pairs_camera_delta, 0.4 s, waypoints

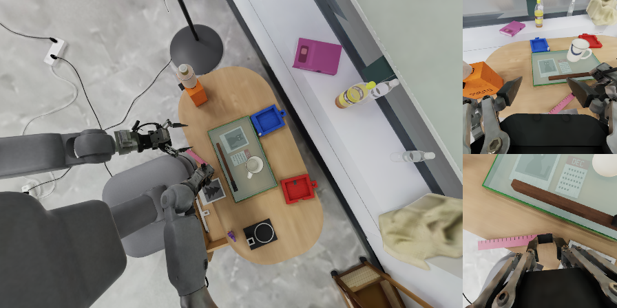R -105 76 813, 24 -25 94, 79 62 -4, 30. L -169 -71 654, 79 -17 59, 25 97 -4, 88. Camera 841, 0 -6 -100

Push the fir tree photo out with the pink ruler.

R: position x=+4 y=-4 z=+3 rotation rx=+0.4 ry=+0.4 rz=-0.1 grip=-30
